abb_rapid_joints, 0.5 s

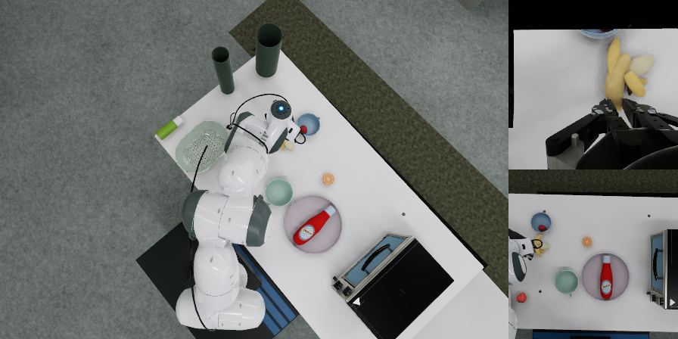R joints 48 42 -15 -107 18 146 51, 528 350 24, 1 1 -100, -48 -88 -1, 21. Camera 261 168 1299, 8 10 -99, 77 -63 0
MoveAbsJ [48.4,41.6,-15.0,-106.6,17.6,146.3,50.7], vmax, fine, tool0;
g_MoveTo 21.4;

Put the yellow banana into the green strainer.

MoveAbsJ [49.9,35.9,-17.0,-108.4,15.6,141.7,52.0], vmax, fine, tool0;
g_MoveTo 0.5;
